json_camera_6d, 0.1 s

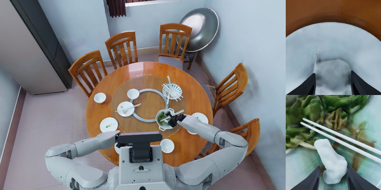R 249 252 1518, -32 27 91, 69 -59 42, 39. L -154 450 1434, 18 63 76, -49 72 -48, 47. Camera 1459, 0 -56 -83
{"right": {"position": [0.249, 0.252, 1.518], "rotation": [-0.654, -0.757, 0.001, 0.688, -0.594, 0.417], "gripper": 0.039}, "left": {"position": [-0.154, 0.450, 1.434], "rotation": [0.850, 0.286, -0.443, -0.494, 0.724, -0.481], "gripper": 0.047}}

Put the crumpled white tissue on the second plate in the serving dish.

{"right": {"position": [0.249, 0.245, 1.506], "rotation": [-0.654, -0.756, 0.002, 0.687, -0.593, 0.419], "gripper": 0.040}, "left": {"position": [-0.155, 0.441, 1.419], "rotation": [0.853, 0.282, -0.439, -0.489, 0.726, -0.484], "gripper": 0.047}}
